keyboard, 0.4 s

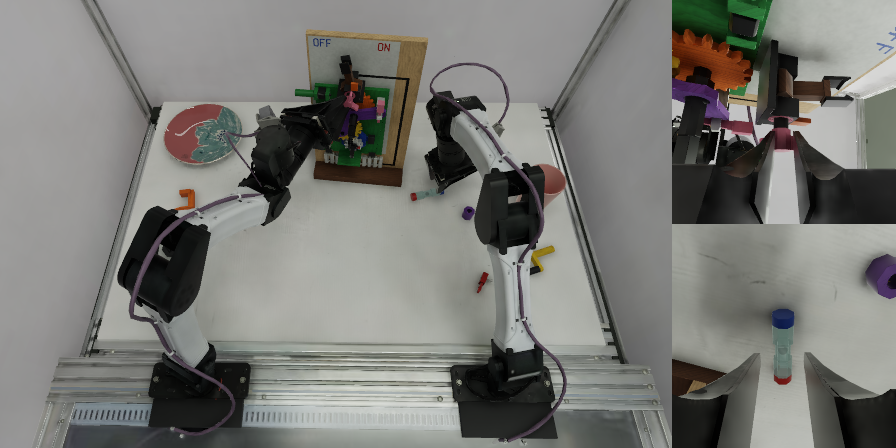R 245 904 636, 25 97 8, 26 1 -96, 40. L 4 645 636, 45 -8 89, -29 -95 6, 16. Camera 962, -1 87 50, 100 1 0

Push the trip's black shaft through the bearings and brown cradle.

L> d1 f1 s4 e2 j1 x16
